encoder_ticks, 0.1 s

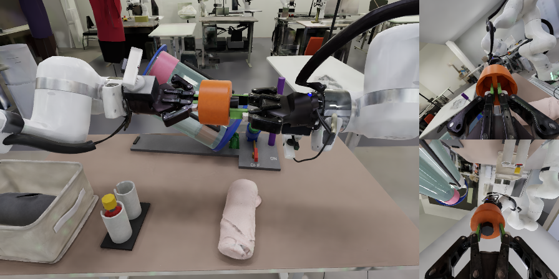R joints 26 -34 -9 -155 100 115 47, 365 -91 339, 14 99 0, -98 14 -15, 49. L joints -24 -12 0 -135 -99 105 155, 383 -25 342, -14 -99 -1, -87 13 -48, 11. Camera -94 -39 568, 82 1 -57, 0 -100 -2
2344,1659,1941,282,3184,3356,2583,49,1771,1914,2052,508,921,3242,3811,11

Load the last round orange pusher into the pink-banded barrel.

2342,1661,1939,284,3186,3359,2582,55,1771,1911,2052,504,921,3241,3811,0
